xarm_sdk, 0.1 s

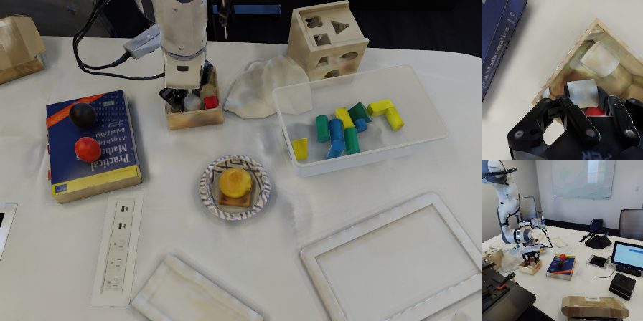R 461 7 44, -7 -11 -99, -72 69 -2, 45. Camera 986 145 749, -46 -1 -89, -1 100 -1
arm.set_servo_cartesian([461.3, 7.0, 43.7, -178.7, -7.2, -133.9])
arm.set_gripper_position(433)

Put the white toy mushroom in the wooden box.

arm.set_servo_cartesian([463.0, 6.7, 42.1, -177.5, -6.9, -134.2])
arm.set_gripper_position(51)
